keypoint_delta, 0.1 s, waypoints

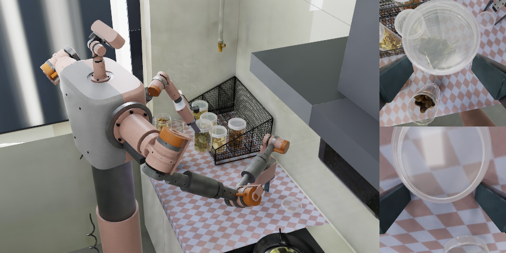R 310 1338 1436, 0 100 0, 70 0 72, 78. L 26 1105 1625, 47 88 10, 19 1 -98, 72. Camera 1354, 0 56 83, 100 0 0

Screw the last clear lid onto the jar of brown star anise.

R496501504499500494505500501 L500462551502497505506499492
